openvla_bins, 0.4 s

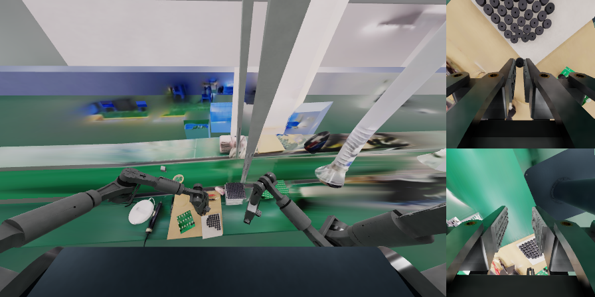R 139 390 708, -1 73 68, -39 62 -68, 29. L -130 434 848, -1 74 68, -51 58 -64, 9. Base. Camera 956, 1 -73 -68

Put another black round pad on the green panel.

128 128 128 128 128 128 96 103 145 122 128 103 107 23 128 128 128
